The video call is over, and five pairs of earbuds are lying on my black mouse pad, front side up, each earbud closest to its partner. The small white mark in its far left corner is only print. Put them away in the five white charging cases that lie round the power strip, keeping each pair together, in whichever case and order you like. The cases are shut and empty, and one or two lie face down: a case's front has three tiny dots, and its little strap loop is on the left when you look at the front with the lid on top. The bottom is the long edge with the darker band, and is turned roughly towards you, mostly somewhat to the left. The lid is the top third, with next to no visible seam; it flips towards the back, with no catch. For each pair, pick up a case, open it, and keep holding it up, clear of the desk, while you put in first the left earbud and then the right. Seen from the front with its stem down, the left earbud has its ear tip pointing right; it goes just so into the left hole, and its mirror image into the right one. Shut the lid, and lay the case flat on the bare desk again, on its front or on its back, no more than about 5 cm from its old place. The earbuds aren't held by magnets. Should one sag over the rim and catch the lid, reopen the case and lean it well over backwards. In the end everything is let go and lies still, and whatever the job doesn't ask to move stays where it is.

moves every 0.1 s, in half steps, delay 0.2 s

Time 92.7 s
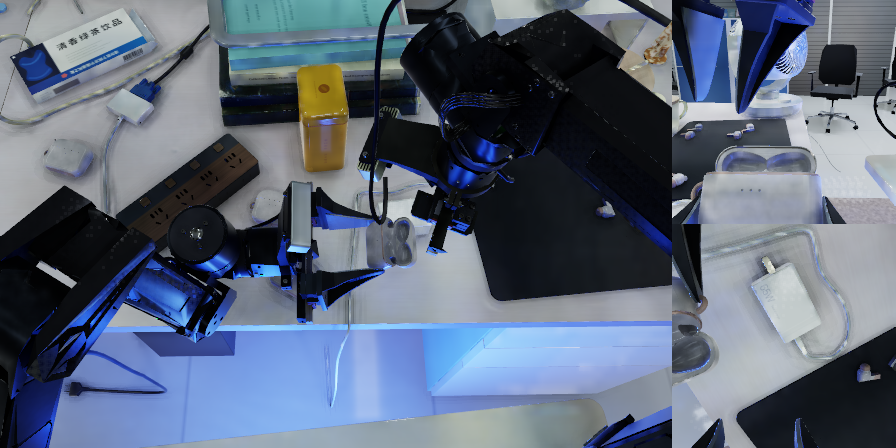C564 R535642324499598520545483587035 L517650313599488502502499400059

R535516563536576517500
R535518561536574519500
R535518557538572521500
R538520553539572523500
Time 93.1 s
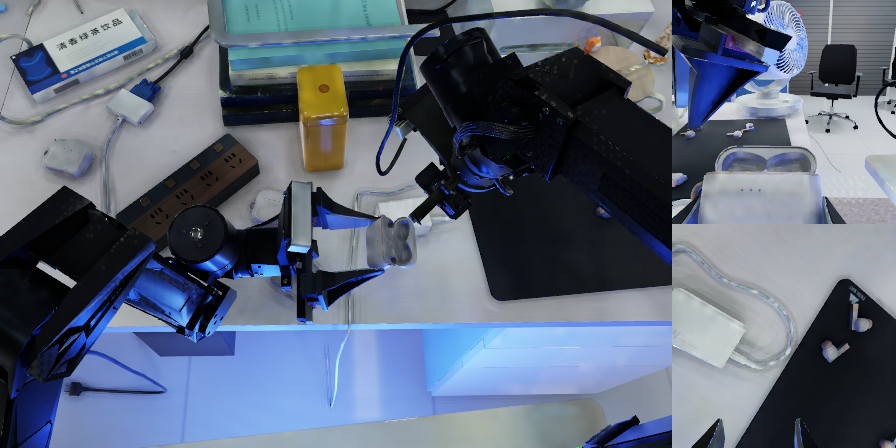C564 R541648334505592538581473553035 L518650313599488502502499400059

R540524549539572525500
R543526548541572527500
R543534540543568529500
R544540534543564529500
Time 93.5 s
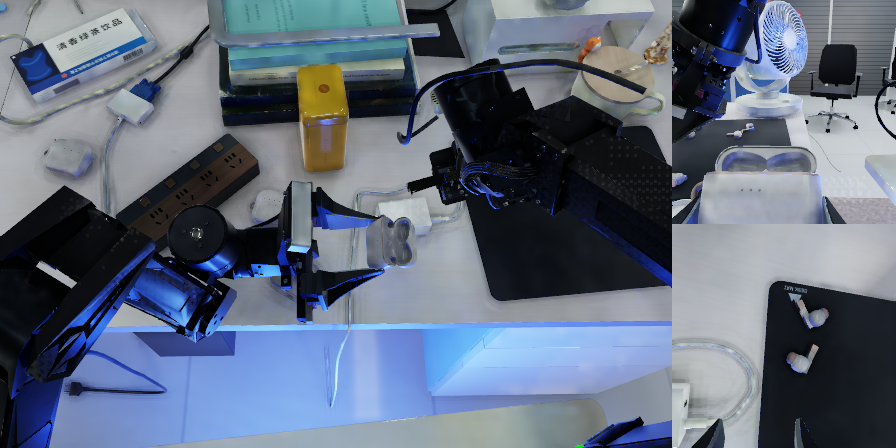C564 R549655341514584553597479507035 L518650313599488502502499400059

R535542524535550524500
R528542520530538520500
R516536514521522511500
R513528510513512506500
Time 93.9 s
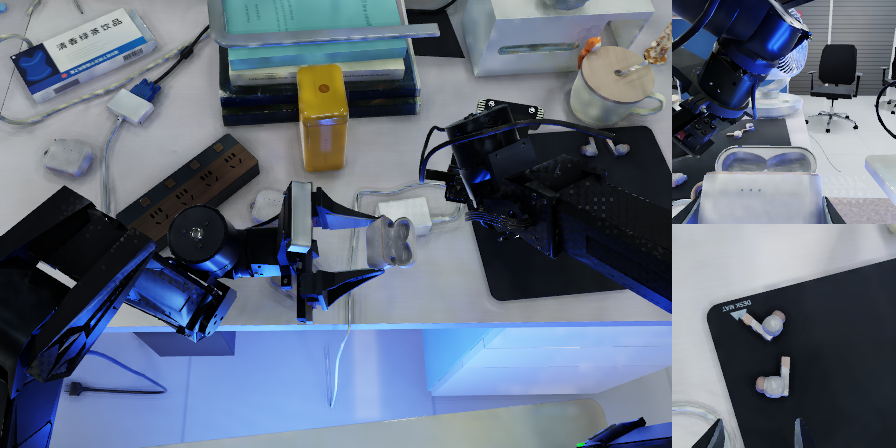C564 R555665343521575563596495473035 L518650313599488502502499400059

R507510509508506501500
R505500509506504501500
R503494508504504499500
R505494507
